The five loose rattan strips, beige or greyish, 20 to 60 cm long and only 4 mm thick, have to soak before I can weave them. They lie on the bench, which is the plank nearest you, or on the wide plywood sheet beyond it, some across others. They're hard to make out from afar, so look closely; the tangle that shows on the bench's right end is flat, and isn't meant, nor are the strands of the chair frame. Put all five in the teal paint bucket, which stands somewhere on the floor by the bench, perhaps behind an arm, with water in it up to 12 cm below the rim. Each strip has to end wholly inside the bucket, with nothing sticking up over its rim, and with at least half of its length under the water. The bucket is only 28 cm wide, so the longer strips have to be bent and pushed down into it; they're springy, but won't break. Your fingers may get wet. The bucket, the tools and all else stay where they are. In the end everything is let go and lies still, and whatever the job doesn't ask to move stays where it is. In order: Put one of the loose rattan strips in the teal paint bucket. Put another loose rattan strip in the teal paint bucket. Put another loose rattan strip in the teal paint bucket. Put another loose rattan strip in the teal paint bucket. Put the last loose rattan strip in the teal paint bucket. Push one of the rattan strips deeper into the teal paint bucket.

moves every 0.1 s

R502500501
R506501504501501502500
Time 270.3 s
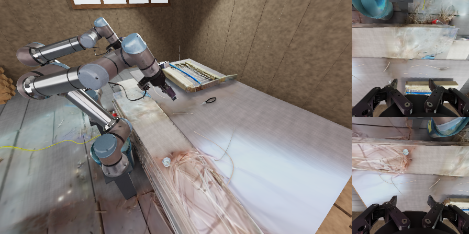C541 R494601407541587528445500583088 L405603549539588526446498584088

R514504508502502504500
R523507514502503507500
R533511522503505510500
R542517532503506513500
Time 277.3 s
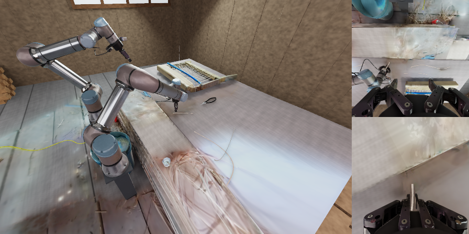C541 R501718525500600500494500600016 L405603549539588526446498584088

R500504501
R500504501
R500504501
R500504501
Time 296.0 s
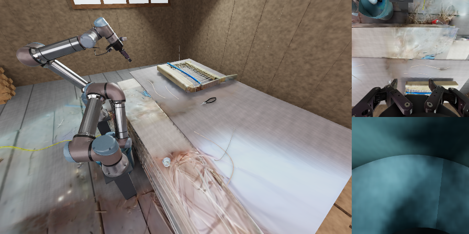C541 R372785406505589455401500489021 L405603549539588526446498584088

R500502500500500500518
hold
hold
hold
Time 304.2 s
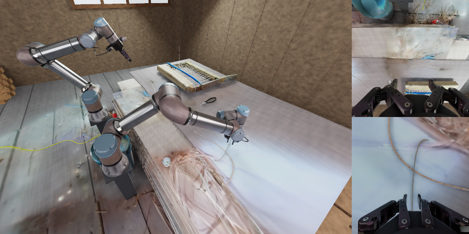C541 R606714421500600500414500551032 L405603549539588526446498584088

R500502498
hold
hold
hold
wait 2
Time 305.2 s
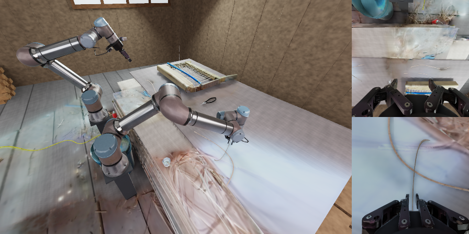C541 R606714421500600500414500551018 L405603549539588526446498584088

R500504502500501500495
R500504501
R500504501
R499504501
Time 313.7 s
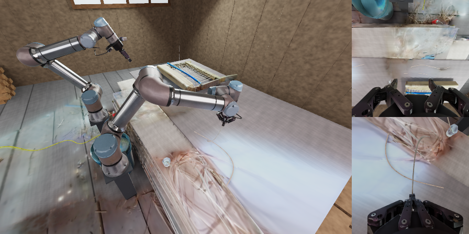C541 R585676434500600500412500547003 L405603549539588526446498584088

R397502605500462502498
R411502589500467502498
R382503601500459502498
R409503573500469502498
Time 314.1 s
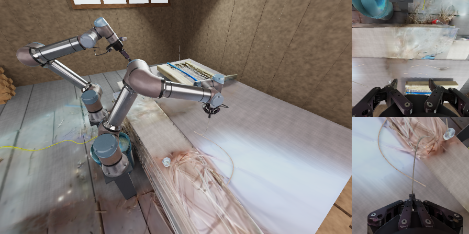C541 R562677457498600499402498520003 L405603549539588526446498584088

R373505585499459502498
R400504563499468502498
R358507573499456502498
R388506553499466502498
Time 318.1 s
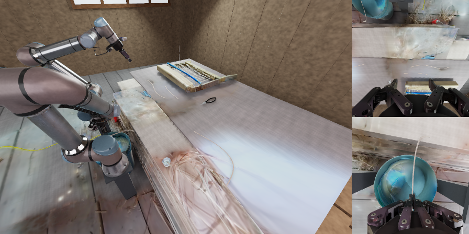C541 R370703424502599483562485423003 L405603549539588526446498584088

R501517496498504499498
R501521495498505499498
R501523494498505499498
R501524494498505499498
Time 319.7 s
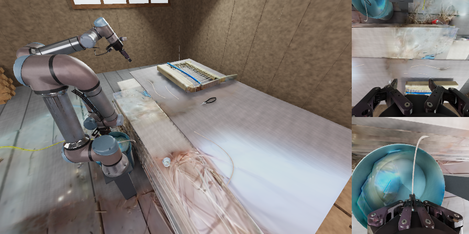C541 R371723420503597476549478416003 L405603549539588526446498584088

R500521495498505499498
R500523494498505498498
R500524494498505498498
R500524494497505498498
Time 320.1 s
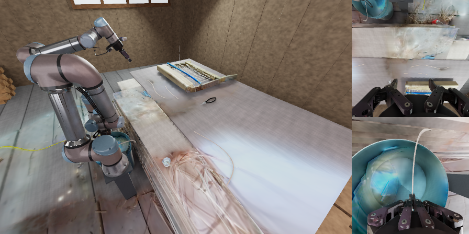C541 R371729418503597475546476414003 L405603549539588526446498584088

R501524494497505498498
R501519495498504499498
R500519496498505499498
R500520496498505499498
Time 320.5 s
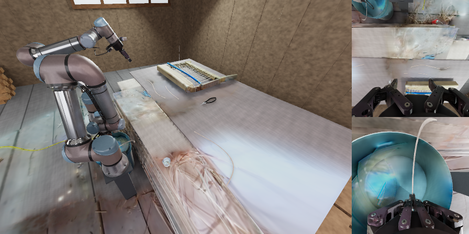C541 R371734417503596473542474413003 L405603549539588526446498584088

R500522495498505499498
R500523495498505499498
R500524495498505498498
R500524495498505498498
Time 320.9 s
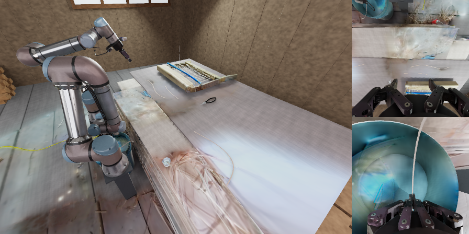C541 R371739416503596471538472412003 L405603549539588526446498584088

R501524495498505498498
R501519496499504499498
R501520496499504499498
R501520496499505499498
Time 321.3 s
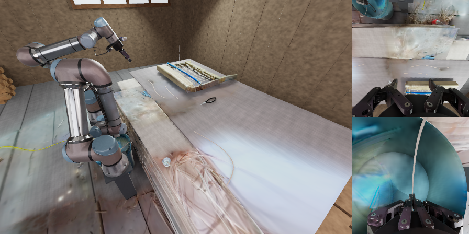C541 R371744415503595470535470411003 L405603549539588526446498584088

R500522496498505498498
R500523495498505498498
R500524495498505498498
R500524495498505498498
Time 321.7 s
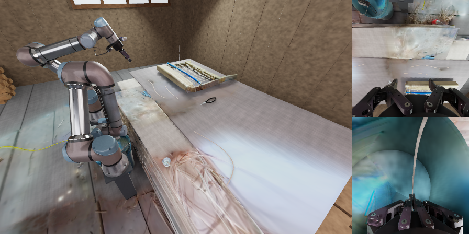C541 R371750414503595468531468410003 L405603549539588526446498584088

R500524495498505498498
R500519496498504498498
R500519496498504498498
R501520495498504498498
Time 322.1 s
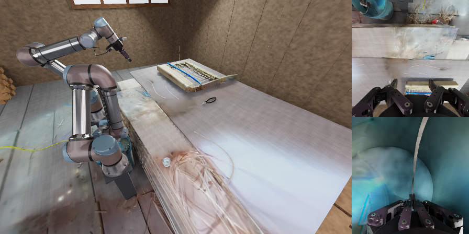C541 R371755413504594466527466410003 L405603549539588526446498584088

R501522495498505498498
R501523495498505498498
R501524495498505498498
R501524495498505498498
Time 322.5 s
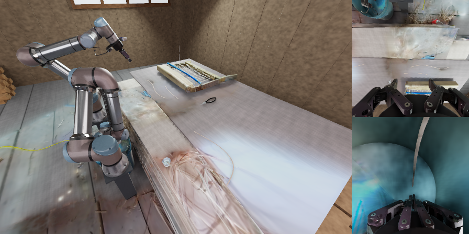C541 R372760411504593464523465409003 L405603549539588526446498584088

R500524495498505498498
R500520496498504498498
R500520496498504498498
R500520496498504498498
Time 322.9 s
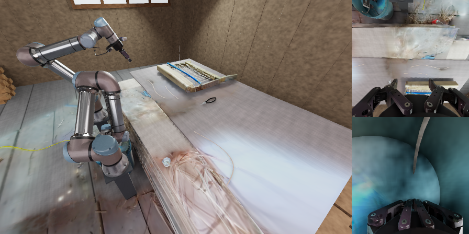C541 R372765410504593463519463409003 L405603549539588526446498584088

R501522495498505498498
R501523495498505498498
R501524495498505498498
R501524495498505498498
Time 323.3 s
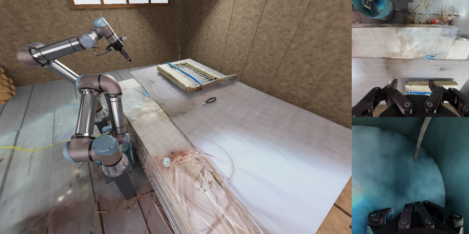C541 R372771409504592461515461409003 L405603549539588526446498584088

R500524495498505498498
R500520496499504498498
R500520496499504498498
R500520496499504498498
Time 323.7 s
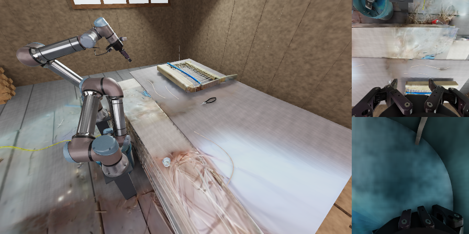C541 R372776408504591460511459409003 L405603549539588526446498584088

R500522495498504498498
R501523495498505498498
R501524495498505498498
R501524495498505497498
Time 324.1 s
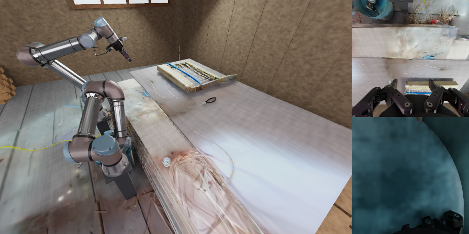C541 R372781407505591458508458410003 L405603549539588526446498584088

R501524495498505497498
R500519496498504498498
R500514497499503499530
R500508498499502499530
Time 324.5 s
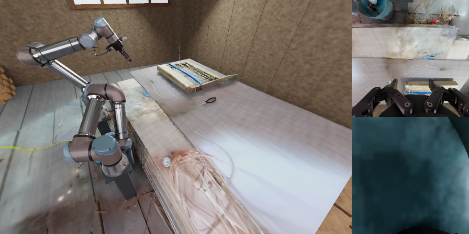C541 R372786406505590457504456410003 L405603549539588526446498584088

R500505499500501500530
R500502500500501500530
R500501500500501500518
hold
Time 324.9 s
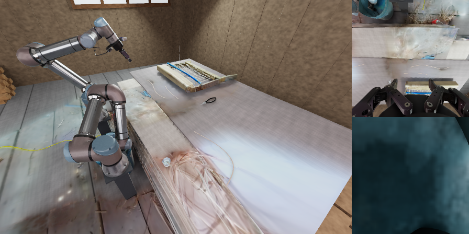C541 R372787405505590456503456410032 L405603549539588526446498584088

hold
hold
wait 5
R499479507
R498458514
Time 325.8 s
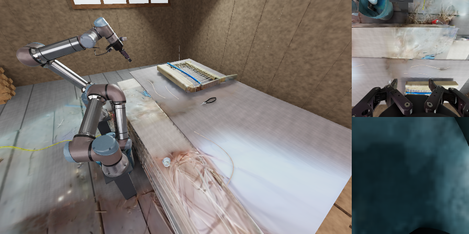C541 R372785406504590456502456410032 L405603549539588526446498584088

R497438520501499500500
R497425522501498501500
R497417521502496501500
R498413519503494502500
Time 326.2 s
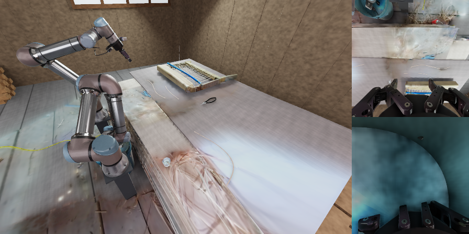C541 R372769411505590457504457410032 L405603549539588526446498584088

R498411516505491504500
R499410513506488505500
R499410510508486506500
R499410508509485506500
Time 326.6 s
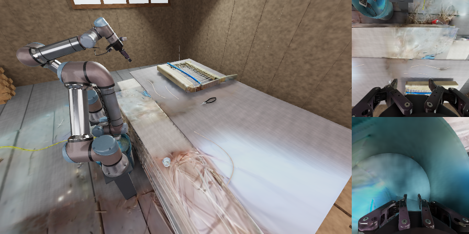C541 R371747415505592462513462409032 L405603549539588526446498584088

R499410507509484506500
R499410506509483506500
R499410506509483506500
R500409506509483507500
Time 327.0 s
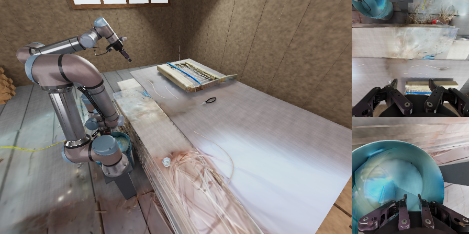C541 R371726417504595470527470409032 L405603549539588526446498584088

R500409505510483507500
R500409505510483507500
R499431505508487505500
R500452503505491504500
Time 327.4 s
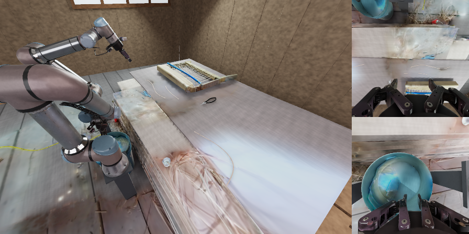C541 R371705419503597477541478411032 L405603549539588526446498584088

R500473501503495502500
R500486501501497501500
R500493501
R500497501
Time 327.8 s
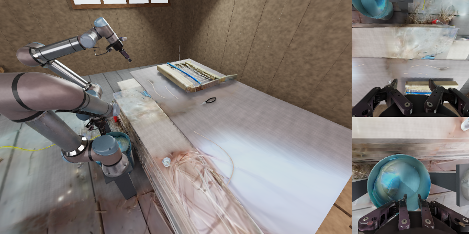C541 R371700419502598479544480412032 L405603549539588526446498584088

hold
hold
hold
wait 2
R501500504501501500500
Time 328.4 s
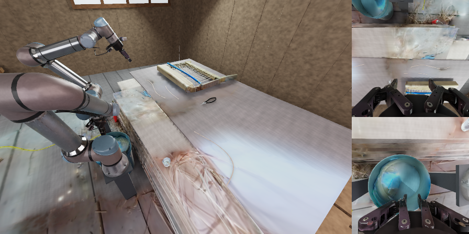C541 R371700419502598479545480413032 L405603549539588526446498584088

R506498515501504500500
R514494532501508500500
R527490555502513500500
R543487577502518500500
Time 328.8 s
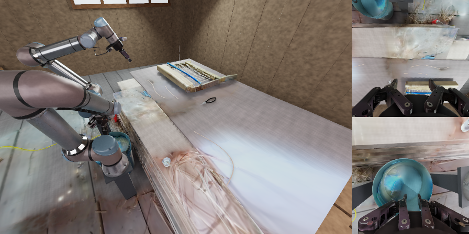C541 R374699426501598480540481410032 L405603549539588526446498584088

R563484596503523500500
R587484611504527500500
R575487589503522500500
R598488593504525500500
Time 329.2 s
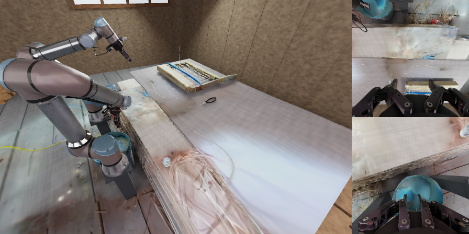C541 R390695449497598483521484404032 L405603549539588526446498584088

R576492566503518500500
R605493574503523500500
R638495577504527499500
R619497562503523499500
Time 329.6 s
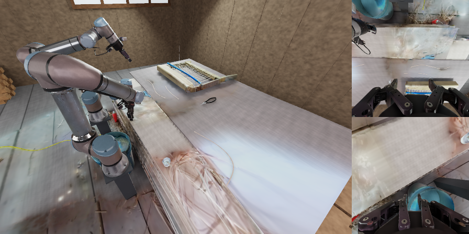C541 R414693468495599486503487401032 L405603549539588526446498584088

R592498543502517499500
R618500539503521499500
R657503534503526499500
R638504527503523499500
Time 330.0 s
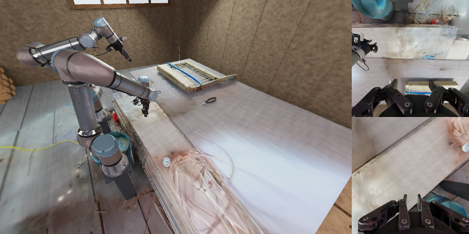C541 R443693479494599490485489402032 L405603549539588526446498584088

R607503517502518499500
R634507506502521499500
R602506501502516499500
R649511488502523498500
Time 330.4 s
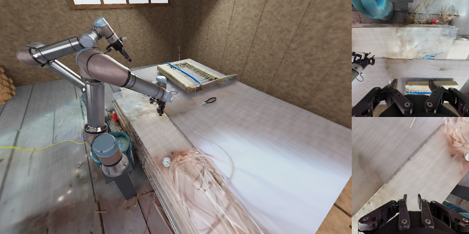C541 R473695482493600493469491405032 L405603549539588526446498584088

R618509486502518498500
R656514467502524498500
R621512470502518498500
R653517448502523497500
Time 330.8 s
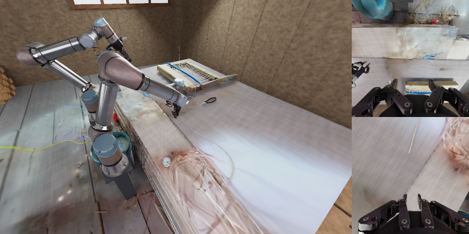C541 R505697477494600496453493412032 L405603549539588526446498584088

R617514455502518498500
R642519431502522497500
R608515443501517498500
R627520419501521498500
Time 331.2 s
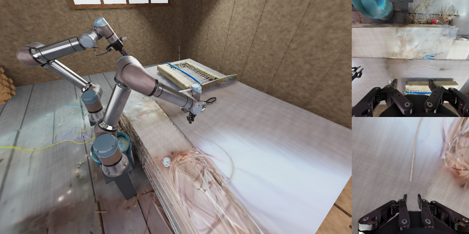C541 R536701464496600498439496421032 L405603549539588526446498584088

R596516436501516498500
R610521413501519498500
R582516431501515499500
R592520412501517498500
